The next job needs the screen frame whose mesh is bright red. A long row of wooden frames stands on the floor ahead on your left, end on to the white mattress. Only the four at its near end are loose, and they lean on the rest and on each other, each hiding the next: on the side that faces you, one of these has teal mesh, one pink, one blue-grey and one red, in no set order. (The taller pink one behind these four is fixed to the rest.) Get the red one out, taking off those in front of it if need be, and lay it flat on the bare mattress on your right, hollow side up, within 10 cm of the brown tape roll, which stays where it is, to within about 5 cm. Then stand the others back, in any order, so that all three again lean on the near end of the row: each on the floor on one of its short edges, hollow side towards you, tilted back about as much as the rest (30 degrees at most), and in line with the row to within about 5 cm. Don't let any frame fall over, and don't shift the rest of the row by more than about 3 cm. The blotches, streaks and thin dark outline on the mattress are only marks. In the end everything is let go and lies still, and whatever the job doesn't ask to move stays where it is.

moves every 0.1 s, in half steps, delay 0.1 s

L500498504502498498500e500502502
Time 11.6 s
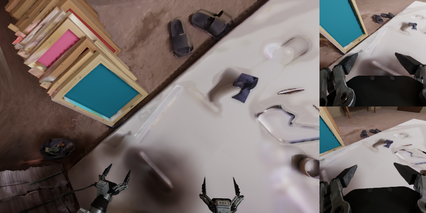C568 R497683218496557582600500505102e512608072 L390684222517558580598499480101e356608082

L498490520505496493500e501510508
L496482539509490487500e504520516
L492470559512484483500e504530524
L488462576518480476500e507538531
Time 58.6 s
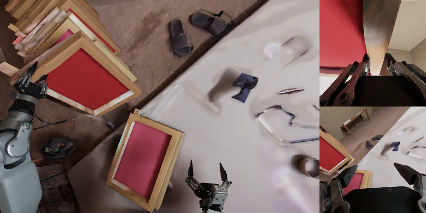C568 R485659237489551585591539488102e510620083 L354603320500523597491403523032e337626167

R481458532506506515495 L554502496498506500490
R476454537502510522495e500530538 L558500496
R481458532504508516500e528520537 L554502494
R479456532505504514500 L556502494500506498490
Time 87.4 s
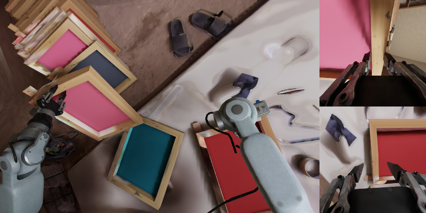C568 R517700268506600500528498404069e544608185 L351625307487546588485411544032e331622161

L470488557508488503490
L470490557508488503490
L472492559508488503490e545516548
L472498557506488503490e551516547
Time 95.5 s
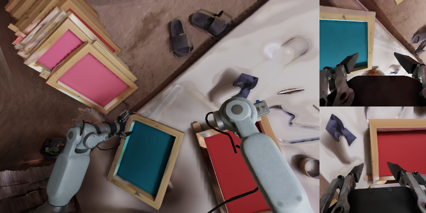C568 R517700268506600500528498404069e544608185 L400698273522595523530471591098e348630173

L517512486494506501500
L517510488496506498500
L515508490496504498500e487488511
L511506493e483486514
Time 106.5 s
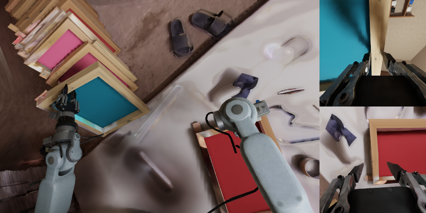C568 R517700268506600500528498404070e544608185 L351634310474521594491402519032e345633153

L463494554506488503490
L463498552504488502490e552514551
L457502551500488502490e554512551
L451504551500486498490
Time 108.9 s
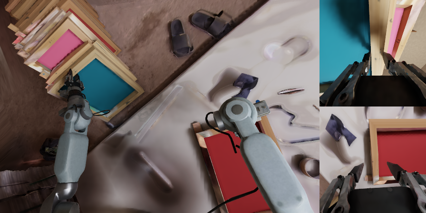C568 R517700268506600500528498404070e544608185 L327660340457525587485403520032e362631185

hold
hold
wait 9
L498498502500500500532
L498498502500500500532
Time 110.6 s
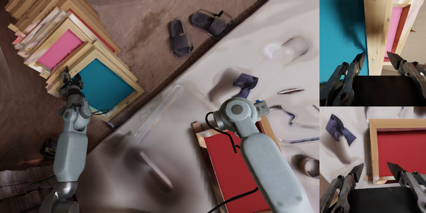C568 R517700268506600500528498404070e544608185 L327659341457524587485403519063e362630186

L500506498
hold
L503500492
L508496483
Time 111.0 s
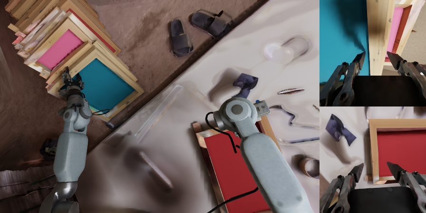C568 R517700268506600500528498404070e544608185 L327660341457524587485403520063e362631185

L517488466
L523482453
L528480445500502502505
L530478441500502502505
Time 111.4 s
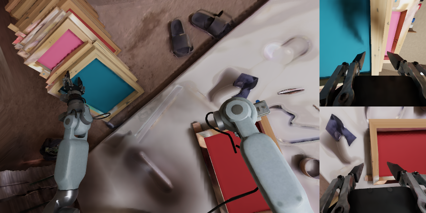C568 R517700268506600500528498404070e544608185 L330658333457525587485403521063e361634177

L532476440502500502506
L534476444
L525486465
L521488472
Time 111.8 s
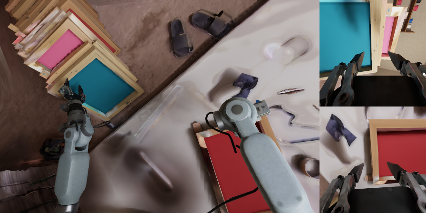C568 R517700268506600500528498404070e544608185 L335655322457525587485403520069e360637166

L521488468
L521488468e517512466
L518490476e521512474
L512492481
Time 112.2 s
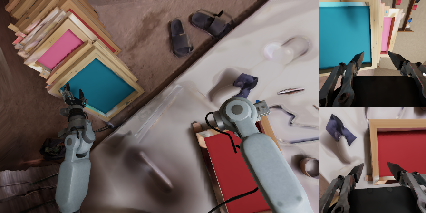C568 R517700268506600500528498404070e544608185 L339653316457524587486403520070e361639160

L508492483
L506492485
L506494485
L509494487
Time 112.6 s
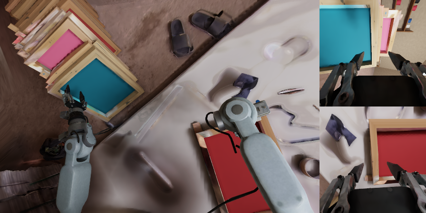C568 R517700268506600500528498404070e544608185 L340652312457525587485403520070e362640157

L509494487e517506486
L507496489e519506488
L503498494
hold
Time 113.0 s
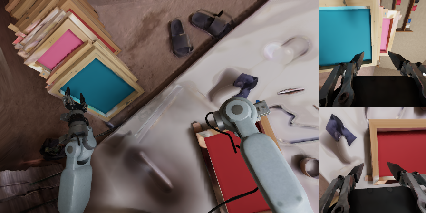C568 R517700268506600500528498404070e544608185 L341651310457524587485403520070e364640155

hold
hold
hold
hold
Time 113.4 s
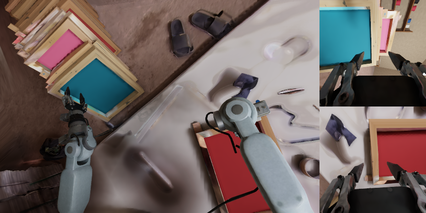C568 R517700268506600500528498404070e544608185 L341651310457524587485403520070e364640155

hold
hold
hold
hold
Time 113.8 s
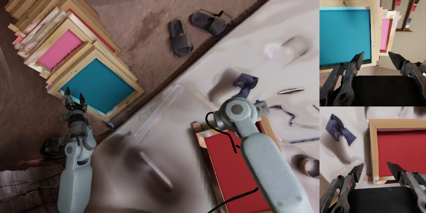C568 R517700268506600500528498404070e544608185 L341651310457524587485403520070e364640155

hold
hold
hold
hold
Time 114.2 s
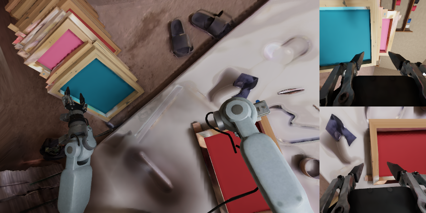C568 R517700268506600500528498404070e544608185 L342651310457524587486403520070e364640155

done
